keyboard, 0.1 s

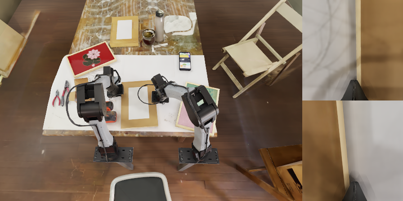R 17 919 478, -22 95 22, 97 22 3, 0. L -219 919 523, 19 96 19, 98 -21 7, 0. Camera 933, -2 89 46, 100 2 0

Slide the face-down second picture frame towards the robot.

R> d9 r1 w2 e1 l1 L> a8 r3 w4 i1 j1
